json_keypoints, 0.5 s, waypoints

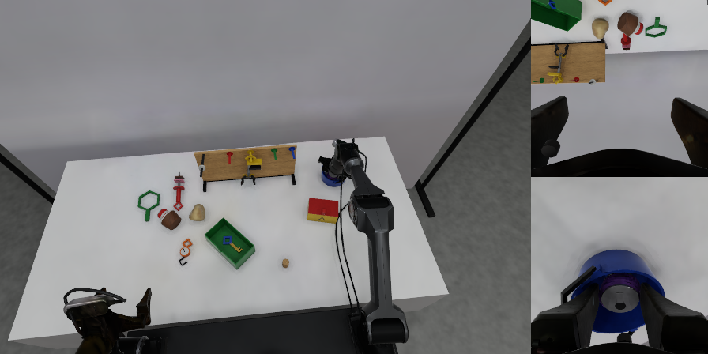R 567 -324 54, 27 -2 -96, 53 84 13, 42. L 110 295 303, 86 -8 -50, 9 100 1, 99. Camera -89 -33 1042, 56 -3 -83, -8 -100 -2
{"right": {"points": [534.8, -322.0, 169.7, 550.4, -350.1, 50.0, 583.1, -298.4, 58.0]}, "left": {"points": [7.2, 304.2, 363.6, 116.1, 354.2, 303.6, 104.8, 235.3, 302.8]}}

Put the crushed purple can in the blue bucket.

{"right": {"points": [534.5, -322.7, 169.5, 546.4, -357.2, 48.9, 587.0, -292.9, 58.9]}, "left": {"points": [7.1, 304.2, 363.7, 116.1, 354.2, 303.8, 104.8, 235.3, 303.1]}}
